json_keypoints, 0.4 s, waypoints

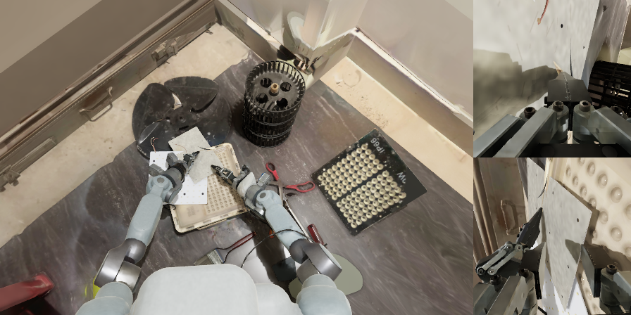R 563 16 75, 62 69 -36, -24 -27 -93, 32. L 644 83 66, 70 -43 -57, 49 -31 82, 0. Camera 76 -48 1464, 36 -2 -93, -6 -100 0
{"right": {"points": [488.6, -67.5, 118.4, 569.8, 22.5, 99.0, 557.1, 8.5, 50.5]}, "left": {"points": [560.6, 134.6, 134.6, 649.1, 80.0, 73.8, 639.4, 86.1, 57.5]}}

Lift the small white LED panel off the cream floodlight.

{"right": {"points": [496.4, -51.3, 117.4, 576.8, 37.3, 94.6, 566.8, 26.5, 55.5]}, "left": {"points": [547.9, 139.9, 157.2, 638.7, 83.2, 100.2, 621.2, 94.3, 72.0]}}
